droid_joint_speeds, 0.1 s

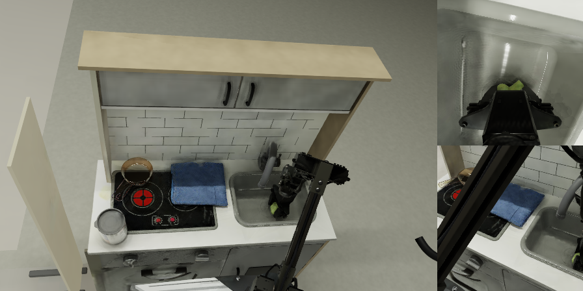R joints -24 47 13 1 30 55, 309 -133 -44, 0 1 -100, -98 -18 0, 37. Camera -198 252 887, 61 -20 -76, -12 -98 15

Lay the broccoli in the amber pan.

[0.00, -0.11, 0.07, 0.00, 0.05, -0.04, 1.00]
